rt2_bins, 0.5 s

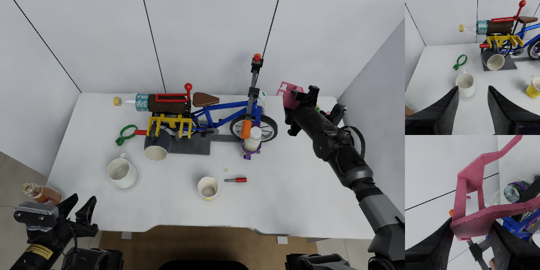R 428 -253 302, 89 12 -45, -46 20 -86, 46. L 128 292 292, 86 -11 -49, -12 -99 1, 40. Camera 1 -6 850, 49 2 -87, 3 -100 -1

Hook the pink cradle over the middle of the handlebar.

0 122 152 146 85 87 162 174 128 128 128 128 128 128 154
